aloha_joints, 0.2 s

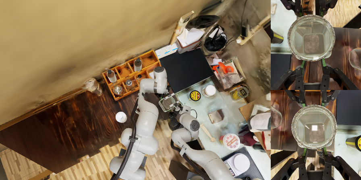R joints 31 11 7 -127 11 163 -18, 512 101 91, 30 33 -90, 75 -66 1, 45. L joints -4 27 1 -91 -21 100 138, 599 200 86, -29 -33 -90, -75 66 1, 44. Camera 282 342 1552, 20 6 -98, 31 -95 0
[-0.064, 0.474, 0.025, -1.592, -0.363, 1.751, 2.416, 0.51, 0.546, 0.185, 0.123, -2.213, 0.187, 2.839, -0.320, 0.52]

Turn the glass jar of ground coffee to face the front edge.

[-0.062, 0.404, 0.037, -1.707, -0.410, 1.832, 2.330, 0.51, 0.458, 0.206, 0.192, -2.167, 0.320, 2.777, -0.587, 0.52]
